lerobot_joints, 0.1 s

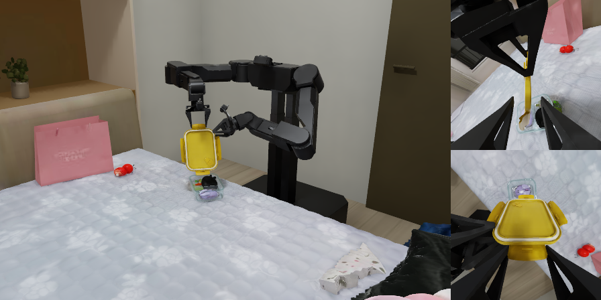R joints -91 35 92 -105 -91 -18 73, 450 -86 282, 15 20 -97, 79 -62 -1, 62. L joints 50 -24 -87 119 -1 38 -62, 408 -27 249, 86 -44 -27, -51 -66 -56, 45. Camera 1700 1211 818, -70 -63 -34, -67 74 0
{"right_j1.pos": -90.8, "right_j2.pos": 35.2, "right_j3.pos": 92.2, "right_j4.pos": -104.6, "right_j5.pos": -90.9, "right_j6.pos": -17.8, "right_j7.pos": 73.3, "right_grip.pos": 62, "left_j1.pos": 49.7, "left_j2.pos": -23.8, "left_j3.pos": -87.0, "left_j4.pos": 119.3, "left_j5.pos": -0.9, "left_j6.pos": 38.4, "left_j7.pos": -61.6, "left_grip.pos": 45}

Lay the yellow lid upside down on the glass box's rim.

{"right_j1.pos": -90.8, "right_j2.pos": 35.2, "right_j3.pos": 92.2, "right_j4.pos": -104.6, "right_j5.pos": -90.9, "right_j6.pos": -17.8, "right_j7.pos": 73.3, "right_grip.pos": 21, "left_j1.pos": 49.7, "left_j2.pos": -23.8, "left_j3.pos": -87.0, "left_j4.pos": 119.3, "left_j5.pos": -0.9, "left_j6.pos": 38.4, "left_j7.pos": -61.6, "left_grip.pos": 46}
